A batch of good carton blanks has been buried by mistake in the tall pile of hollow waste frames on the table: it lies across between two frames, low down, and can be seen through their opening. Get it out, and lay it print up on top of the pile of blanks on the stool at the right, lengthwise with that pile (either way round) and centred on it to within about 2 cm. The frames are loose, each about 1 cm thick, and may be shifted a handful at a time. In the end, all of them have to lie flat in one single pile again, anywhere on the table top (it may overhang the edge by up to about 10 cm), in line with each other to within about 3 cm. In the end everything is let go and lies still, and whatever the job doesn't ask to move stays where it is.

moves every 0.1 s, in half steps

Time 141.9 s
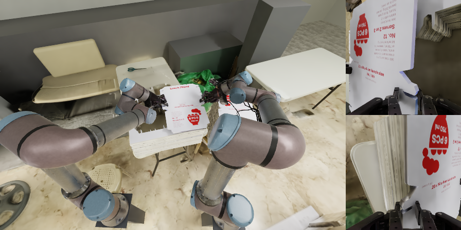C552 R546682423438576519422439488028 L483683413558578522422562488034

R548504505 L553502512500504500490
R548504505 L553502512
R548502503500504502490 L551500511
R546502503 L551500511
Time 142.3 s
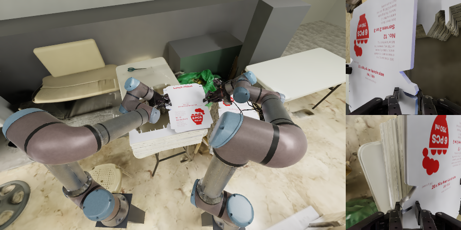C552 R552682424438576520422439489028 L489683414559578522422562489034

R546502503 L551500511500504500490
R546502505 L551500511
R546502505 L551500511
R546502505498502500490 L551502511
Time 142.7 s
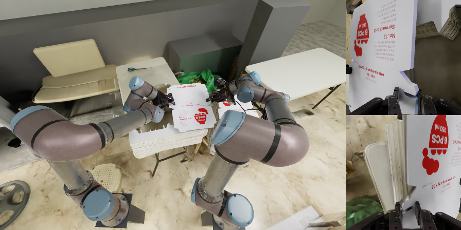C552 R557682424438576520422439490028 L495683416559578521422562490034

R546502503 L551502511
R546502503 L553502512500502500490
R546502503498504500490 L553502512
R546502503 L553502512502504500490
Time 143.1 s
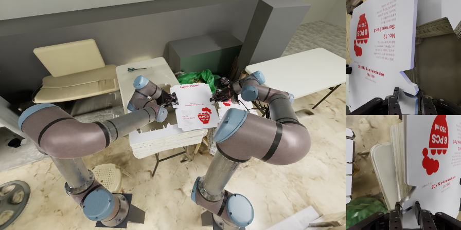C552 R563682425438576521421439491028 L501683417559578521422562490034

R546504503 L551502511
R546504503 L553500512
R546504503 L551500511
R546502503500502500490 L553500510500504500490
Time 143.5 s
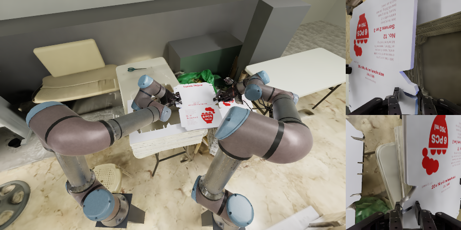C552 R569682426439576521421439492028 L506683418559578520422562492034

R546502503 L553500510
R546504503 L551502509
R546504503500502502490 L553502510
R546504503 L553502512500504500490
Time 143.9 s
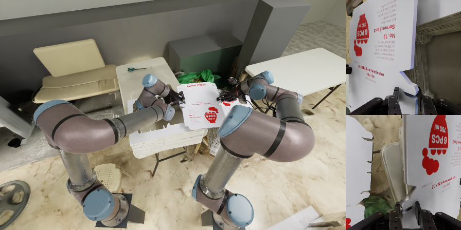C552 R575682426439576522421439492028 L512683420559578520422562493034

R546504503500504502490 L551502511
R546502505 L551502511
R546502505 L551502511
R544502505 L551502509500504500490
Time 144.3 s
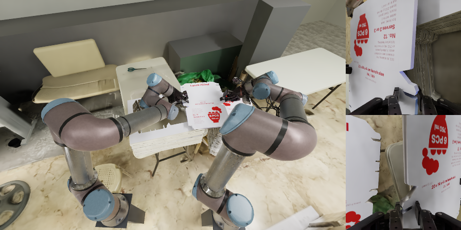C552 R581682427439576523421439493028 L518683421560578519422562494034

R546502505498502500490 L551502509
R546502503 L551502509
R546504503498502500490 L553502510
R546504503 L553502510
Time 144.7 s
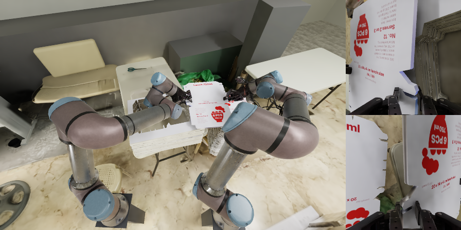C552 R586682427439576524421439494028 L523683422560578518422562494033

R546504503498504500490 L553502510500504500490
R546504503 L553502510
R546504503 L551502509
R546504503 L553502510
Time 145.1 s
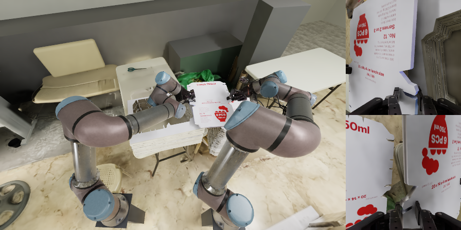C552 R593682428440576524421439496028 L530683424560578518421562495033

R546502503500502502490 L553502510
R546502505 L553502510498504500490
R546502503 L553502510
R544504505500502502490 L551502509
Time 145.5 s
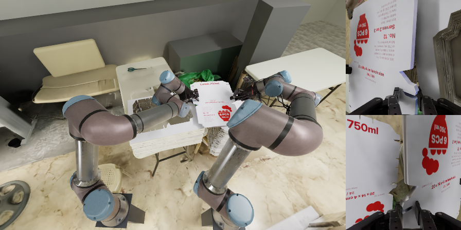C552 R599682428440576525421439496028 L535683425560578517421562496033

R544504505 L551502509
R544504505500504500490 L551502509500504500490
R544504505 L551502509
R544506503 L551506509
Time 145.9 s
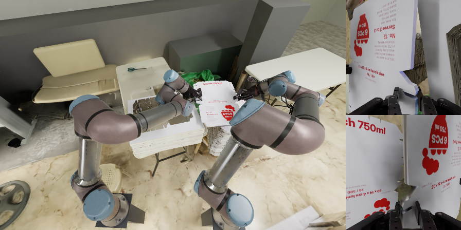C552 R604682429440576526421439497028 L541683426561578516421562497033

R546510503 L554508508
R544512503498502502490 L554510508
R544516503 L552514507500504500490
R542518503 L551516509
